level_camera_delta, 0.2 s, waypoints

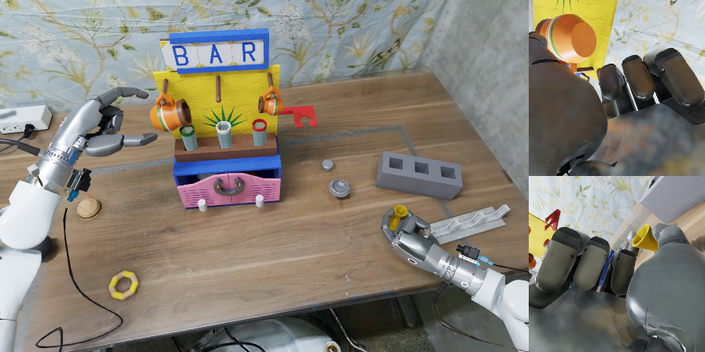R 332 732 409, 3 0 100, 99 12 -3, 24, tips -52 -143 234, -51 -178 235, -22 -139 139, -2 -145 133, 13 -153 127. L -233 486 479, 80 44 41, -27 -36 89, 74, tips -62 129 219, -64 219 219, -21 150 135, -3 156 125, 14 163 110. Camera 793, 0 82 58, 100 0 0

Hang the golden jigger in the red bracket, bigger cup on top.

R499472500500500500476 L487487465492503486502t500500500i500500500r500500500
